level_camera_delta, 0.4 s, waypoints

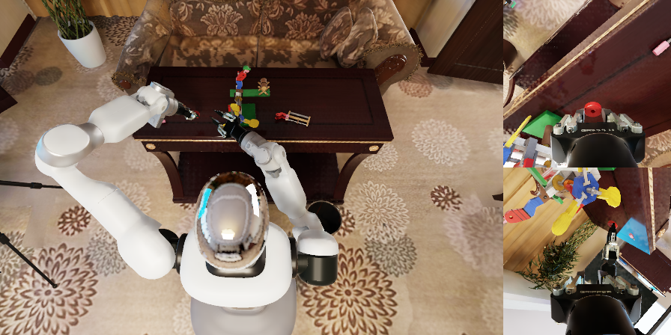R -137 829 702, -70 11 71, -48 66 -58, 26. L -244 972 822, 32 81 49, -79 -6 61, 33. Camera 1054, 1 87 49, 100 -1 0

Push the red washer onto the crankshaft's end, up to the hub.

R500500500500500500501 L556475441544521503467
